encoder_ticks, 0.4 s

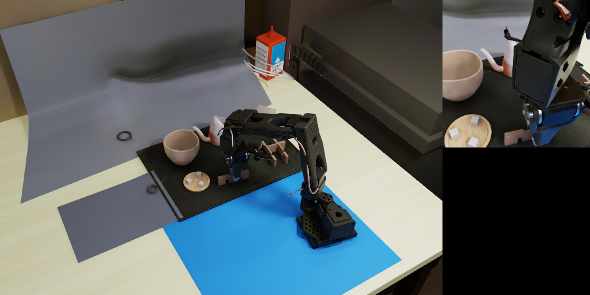R joints -39 17 1 71 144, 164 138 33, 1 -1 -100, 100 1 1, 17. Camera -517 393 758, 71 -23 -66, -31 -95 0
1602,2247,2059,2856,3686,17

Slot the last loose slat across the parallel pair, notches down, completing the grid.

1596,2247,2088,2830,3686,0
